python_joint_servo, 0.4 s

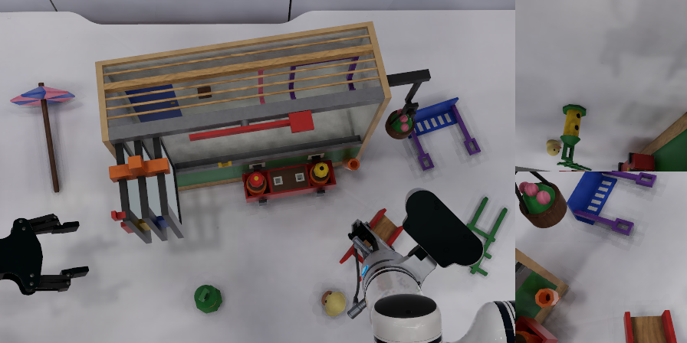R joints 43 101 22 106 17 -89 -40, 300 -160 66, 44 -12 -89, -66 -71 -23, 40. L joints -40 -73 35 -42 129 83 153, 281 240 142, 21 -84 -50, 95 30 -10, 54. Camera 156 4 868, 30 0 -96, -1 -100 0
right.servo_j([0.746, 1.759, 0.393, 1.843, 0.300, -1.552, -0.690])
right.gripper.move(0.040)
left.servo_j([-0.706, -1.267, 0.608, -0.728, 2.247, 1.447, 2.674])
left.gripper.move(0.054)

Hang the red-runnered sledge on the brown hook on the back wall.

right.servo_j([0.517, 1.503, 0.468, 1.996, 0.316, -1.196, -0.656])
right.gripper.move(0.028)
